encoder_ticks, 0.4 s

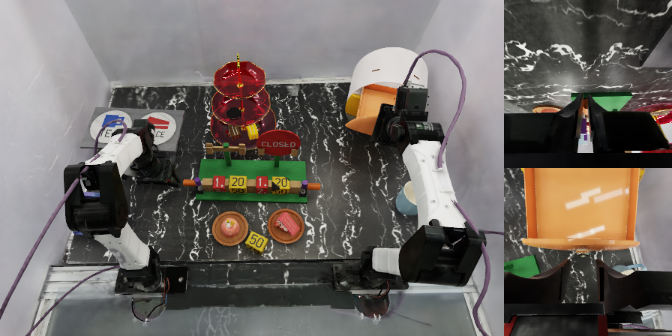R joints -5 73 69 -42 9 9, 332 -360 212, 67 -23 -71, -31 -95 1, 44. L joints 3 97 62 -55 6 -86, 289 265 49, 2 -9 -100, 100 -3 2, 5. Camera -189 3 940, 51 1 -86, -1 -100 -2
1989,2882,2834,1571,2147,2146,44,2083,3148,2758,1421,2112,1072,5

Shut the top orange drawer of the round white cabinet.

1971,2978,2904,1602,2132,2131,43,2083,3148,2758,1421,2112,1072,4
